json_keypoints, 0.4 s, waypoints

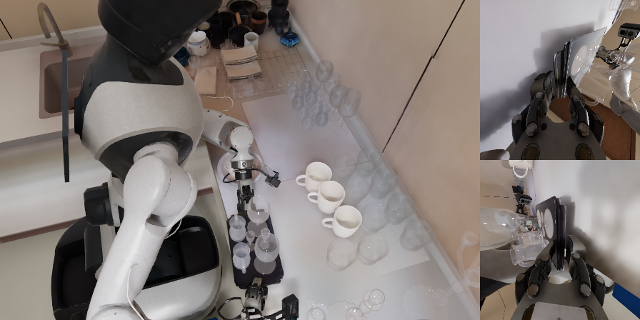R 190 -372 28, 42 78 -45, -4 -48 -87, 21. L 225 -144 20, -11 -81 -58, -1 -58 81, 22. Camera 54 -662 1083, 16 56 -81, 96 -27 0
{"right": {"points": [139.5, -466.3, 82.4, 191.1, -362.4, 45.7, 189.4, -382.0, 10.2]}, "left": {"points": [238.7, -47.1, 90.3, 224.7, -156.1, 37.6, 225.3, -131.4, 3.3]}}

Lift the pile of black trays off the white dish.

{"right": {"points": [139.0, -471.2, 75.3, 189.8, -372.1, 29.5, 188.9, -381.8, 12.0]}, "left": {"points": [237.6, -56.0, 85.8, 223.2, -159.1, 25.3, 223.7, -147.6, 8.9]}}
